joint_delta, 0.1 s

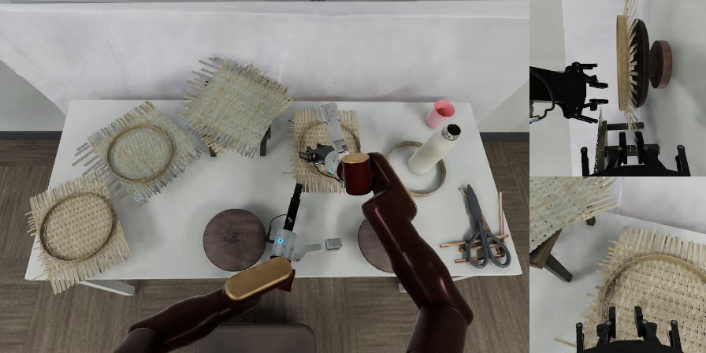R joints 51 34 -45 -81 70 55 -22, 623 -173 129, 65 22 -73, 32 -95 0, 24. L joints -28 -1 72 -69 51 49 16, 515 -127 86, 97 -24 -4, -4 1 -100, 12. Camera 150 -7 994, 40 -2 -91, 1 -100 3

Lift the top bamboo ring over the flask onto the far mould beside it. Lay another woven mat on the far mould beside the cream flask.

R502536505499520484502503 L501501501498501501500517
